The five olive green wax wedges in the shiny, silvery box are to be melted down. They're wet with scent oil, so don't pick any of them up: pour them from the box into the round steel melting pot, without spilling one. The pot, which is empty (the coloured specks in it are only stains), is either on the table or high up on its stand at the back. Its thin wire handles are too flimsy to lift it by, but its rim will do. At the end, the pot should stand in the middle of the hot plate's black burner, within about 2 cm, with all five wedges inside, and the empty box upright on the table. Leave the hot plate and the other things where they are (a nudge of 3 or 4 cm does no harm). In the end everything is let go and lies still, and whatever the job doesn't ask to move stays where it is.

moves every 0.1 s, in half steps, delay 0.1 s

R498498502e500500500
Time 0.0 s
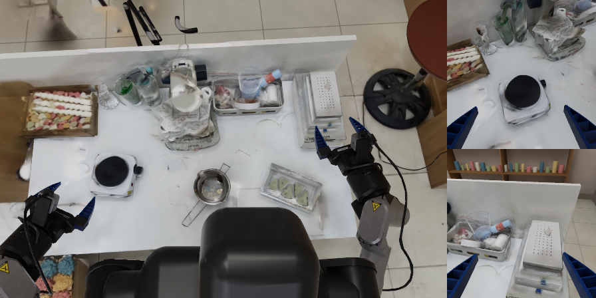C573 R586748347472527592596501528102e588740219 L406750294529556578593502464102e425729192

R491488502506498501500e502498498
R479476506512496502500e505498495
R472470507514496503500e508496491
R464460506518494503500e508494489
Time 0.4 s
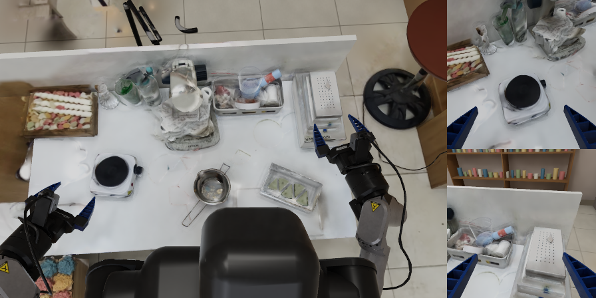C573 R584744348471521593595500530102e589739218 L406750294529556578593502464102e425729192

R461452503522496504500e511492486
R459452501523498506500e511490484
R460452499523498510500e513490484
R466456496520502514500e515488483
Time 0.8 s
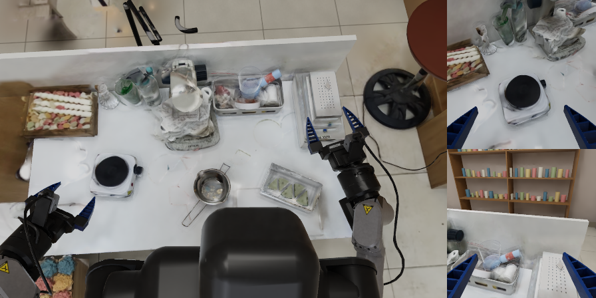C573 R576733349469503595595499531102e591738215 L406750294529556578593502464102e425729192

R475462491516506513500e516486481
R484474487512510514500e514486478
R494488487509514518500e516484479
R503508484503516519500e516482479
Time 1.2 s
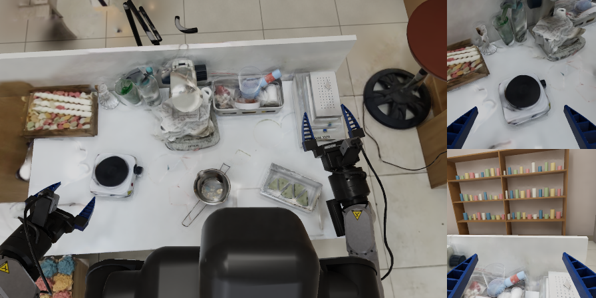C573 R573725348476489596597506525102e594735211 L406750294529556578593502464102e425729192

R512532480492520519500e519480477
R521554475485524517500e521478475
R520572469479524514500e519478477
R523594462471526513500e516480479
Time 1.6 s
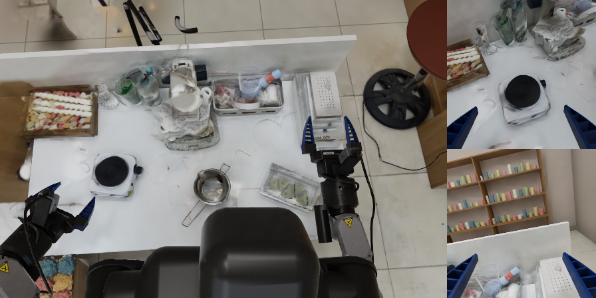C573 R578733343494492600598520507102e597731207 L406750294529556578593502464102e425729192

R522610449464524510500e514480478
R518620436458522506500e514478478
R514624425457520504500e514478480
R507624416455516502500e512480482
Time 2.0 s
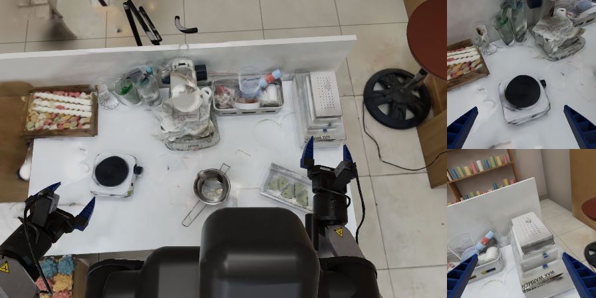C573 R583756332513520597595524482102e600727203 L406750294529556578593502464102e425729192

R503618407453512499500e510482481
R500606402456510498500e509482483
R498592404458508498500e508484487
R496578412462504497500e508486489
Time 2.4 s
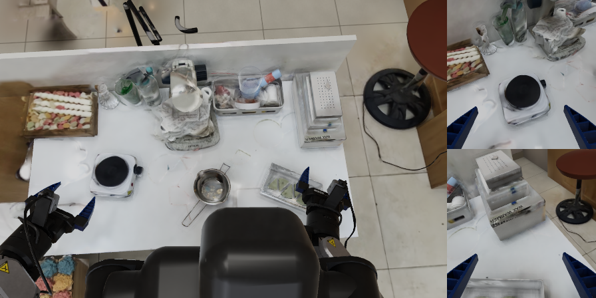C573 R585780313522550584593514466102e602724199 L406750294529556578593502464102e425729192

R495556428470502496500e506488491
R496540444478502498500e503492492
R496522467488500500500e503494494
R499508486e503496496
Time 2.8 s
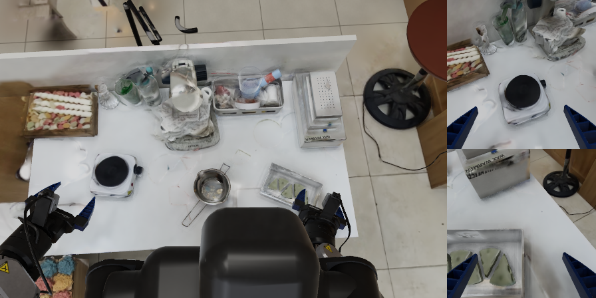C573 R584791300525565572593506463102e603722198 L406750294529556578593502464102e425729192

R499502496
hold
hold
hold
R501512504500500500477
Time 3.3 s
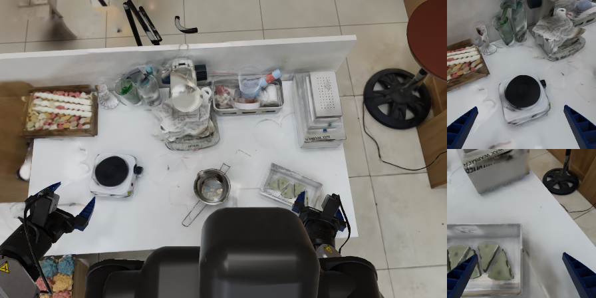C573 R584791299525566571593505463102e603722198 L406750294529556578593502464102e425729192

R502524511500500500476
R503540519502500500464
R503550525502500502475
R506550523500500500464
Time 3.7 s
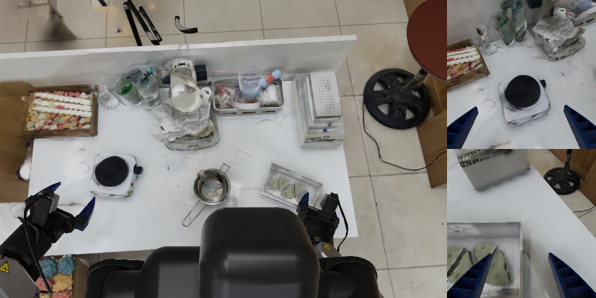C573 R585798301524566571593506463063e602724200 L406750294529556578593502464102e425729192

R508542524500500500475
R505530517500502500487
R504518513
R501508508502500500467
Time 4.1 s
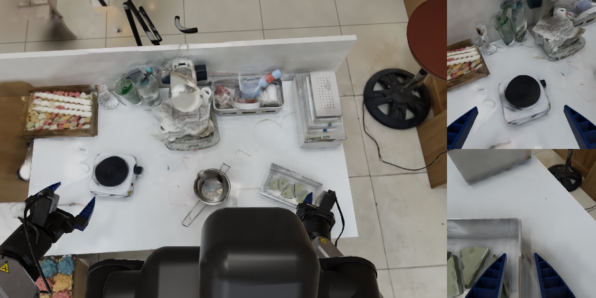C573 R586806304525566571593505463033e600728203 L406750294529556578593502464102e425729192

R501502504502500500467
R502500502500500500482
hold
hold
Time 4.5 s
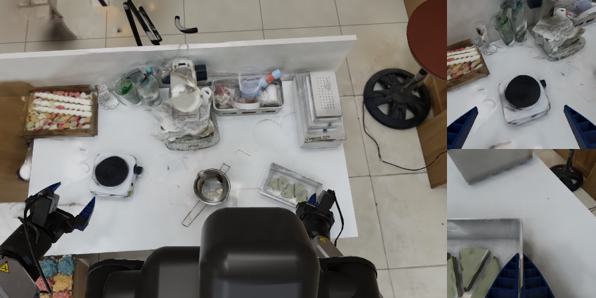C573 R586806305524566571593506463002e600728204 L406750294529556578593502464102e425729192

hold
R504488501
R502474500
R502446502
R498426502
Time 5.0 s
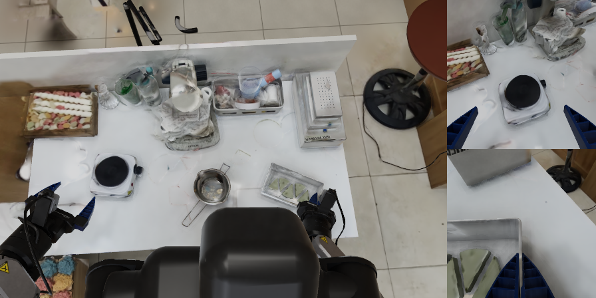C573 R586803305525566571593505463002e601727204 L406750294529556578593502464102e425729192

R497434506
R497456504
R500478502
R500490502
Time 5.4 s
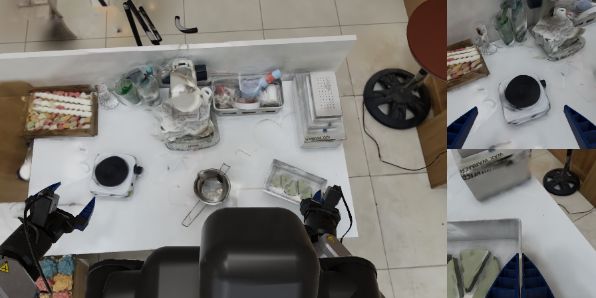C573 R586792305525566571593505463002e605724203 L406750294529556578593502464102e425729192

hold
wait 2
R484492509500494500499
R468488518500486500499
R433472541498470500499
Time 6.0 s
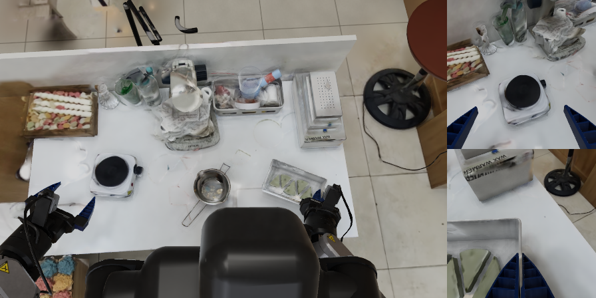C573 R585791306523566571594505465002e606724205 L406750294529556578593502464102e425729192

R409462554496458497499
R394448568501450492499
R392446569504446489499
R394442568505444487499
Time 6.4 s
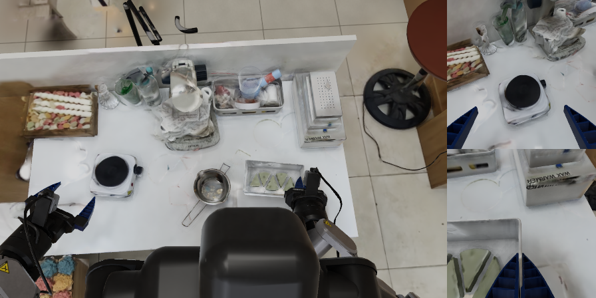C573 R566784316503568573600500496002e611725219 L406750294529556578593502464102e425729192

R400442565505444483499
R409444564510446477499
R415446564515448476499
R422450559517450475499
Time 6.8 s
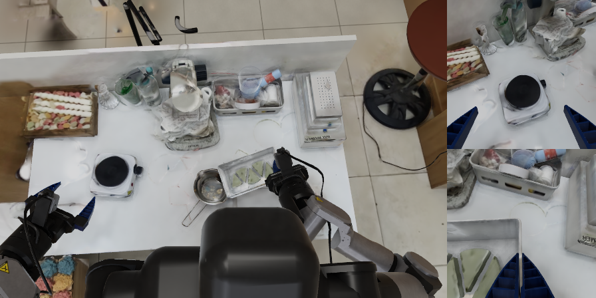C573 R547774328483566573592485535002e613725241 L406750294529556578593502464102e425729192

R426448557519450473499
R429452556521452473499
R431452556525454474499
R431456552529456475499
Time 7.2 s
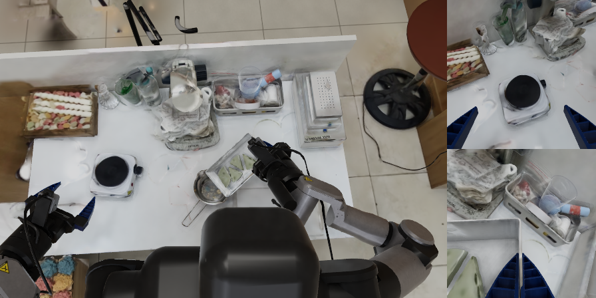C573 R531765339469561573569461561002e612720258 L406750294529556578593502464102e425729192

R432458550533458476499
R435464545533462478499
R434464539532464482499
R451474525523474488499
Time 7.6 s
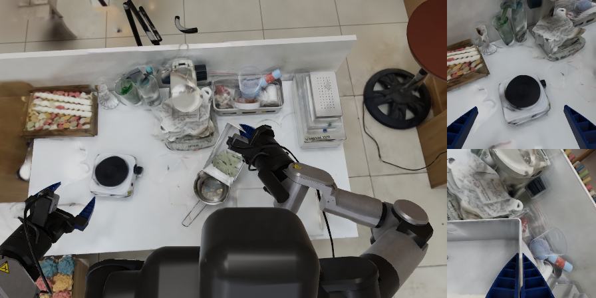C573 R518757349457550575540436566002e608717269 L406750294529556578593502464102e425729192

R468484517516484493499
R482492507507492497499
R492498501
R496498499
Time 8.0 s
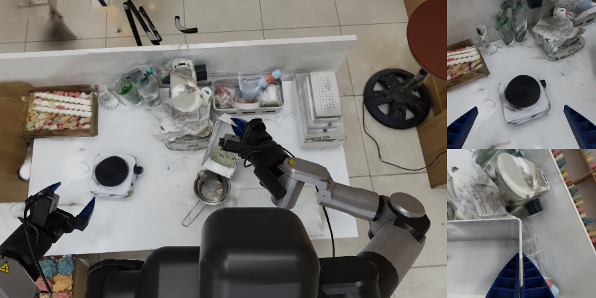C573 R513754352452546575530429563002e607715272 L406750294529556578593502464102e425729192

hold
hold
R496500499
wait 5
R491494492509496496499
R484490485516492493499
R472492466527486489499
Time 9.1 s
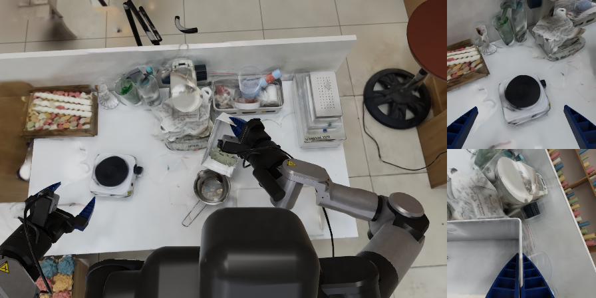C573 R511752351451543576527425560002e606716271 L406750294529556578593502464102e425729192

R464488455537484485499
R460496440537484487499
R463500438537484489499
R469508437535486488499
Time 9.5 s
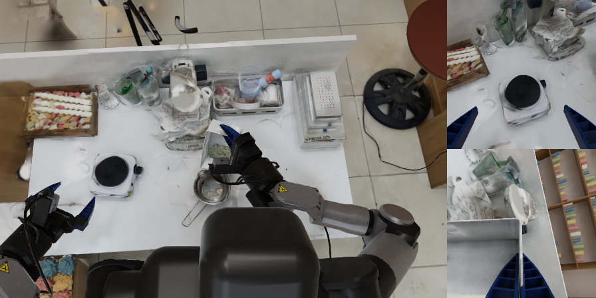C573 R504748343446525580513408537002e604723265 L406750294529556578593502464102e425729192

R473512440532488490499
R480512445528490493499
R485510450526492493499
R490508455521494494499
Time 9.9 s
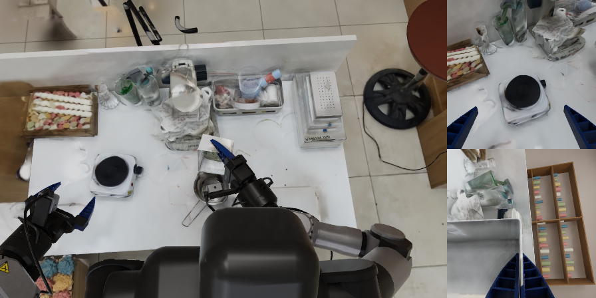C573 R498748331439508579503401513002e603730254 L406750294529556578593502464102e425729192

R491506460519494495499
R490504464519494495499
R490504464519494495499
R493504462519492497499
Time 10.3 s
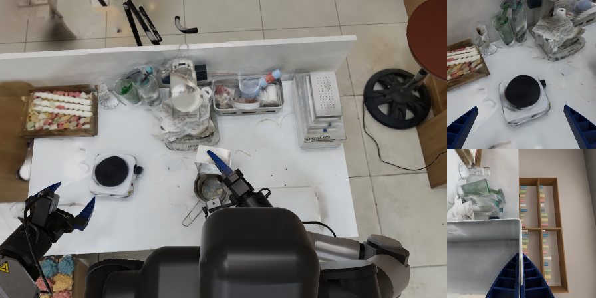C573 R496747323436497576500400496002e602732249 L406750294529556578593502464102e425729192

R497506463519492497499
R499508463521494496499
R499508463521494496499
R497510459523492498499
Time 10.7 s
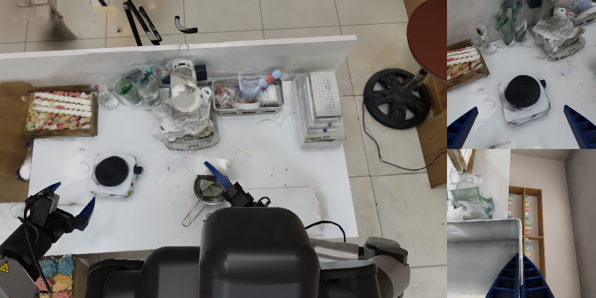C573 R494747315431486571499402480002e602733248 L406750294529556578593502464102e425729192

R498510457527492499499
R499516451531492498499
R500518447533490498499
R499518459523492496499
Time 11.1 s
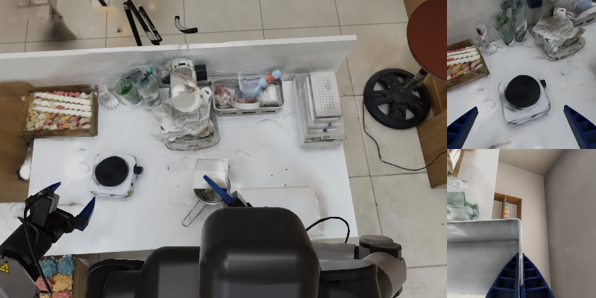C573 R494748305427472562500409459002e600734249 L406750294529556578593502464102e425729192

R499512473515494497499
R501504486508498499499
hold
hold
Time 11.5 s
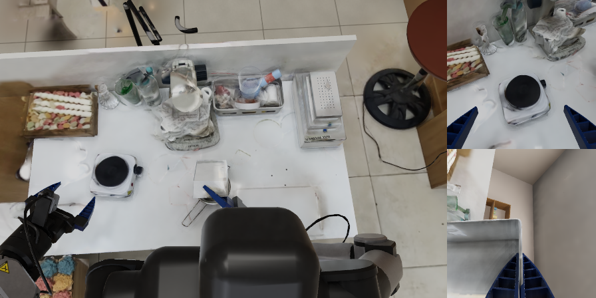C573 R494751300424468556500413450002e599734250 L406750294529556578593502464102e425729192

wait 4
R499488514492500501499
R501476529482500501499
R512456557471504501499 Le486474479
R520446577463506501499 Le482466474
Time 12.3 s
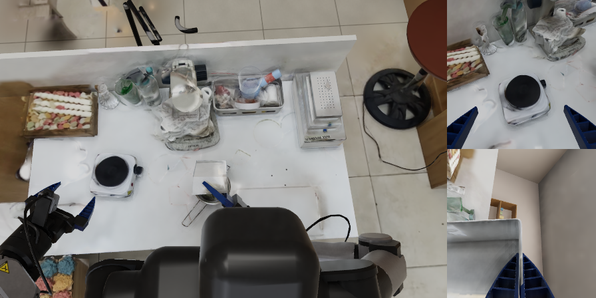C573 R494748305424474560500408460002e602732250 L406750294529556578593502464102e425729192

R554458583469516504499 L501506494
R582476584477524504499 L500500500
R600500584475528503499
R609502583473530505499 Le487474481
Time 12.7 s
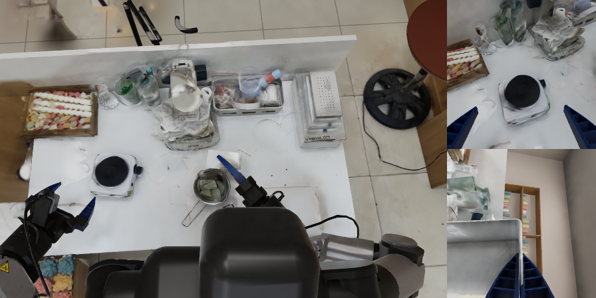C573 R506743322434488574498402482002e610726248 L406750294529556577593502463102e424726189

R614512576466530506499 Le485472481
R615512568464530510499 L503504496
R616518556463530515499
R617522548460532517499
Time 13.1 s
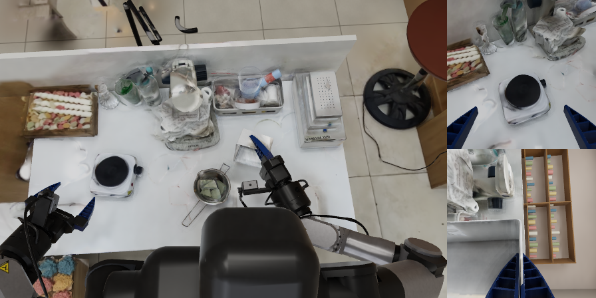C573 R530747337452507588504401510002e618719246 L406750294529556577593502463102e422723188

R611530535458530519499 L515506507500506502492
R603530525459528523499 L528512511499512504492
R593540513460528527499 L561526522497522506488
R584542506462526528499 L588536529496530509491e480502519
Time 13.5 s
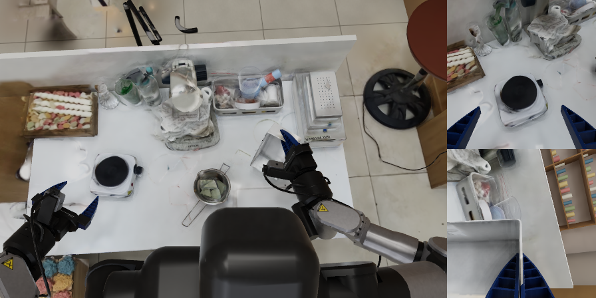C573 R552755343470530590526411538002e625708246 L410753295532557575591504458093e421723189

R570550495462524530499 L612542533496536511488e479506527
R565552492462524532499 L620546531496538511491
R552560485463524534499 L629542530496538509488
R544560484465524534499 L629540526496536509491
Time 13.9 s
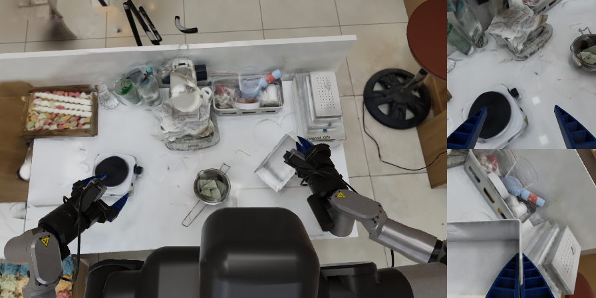C573 R566767341476550583554435554002e628701245 L432762302545563563577509436078e418726195

R530570479466524539499 L631540518496536509488
R526572482468524539499 L632540510496536509491
R512580478468522543499 L634538501496536509488
R504582480472522544499 L634538492497536508491
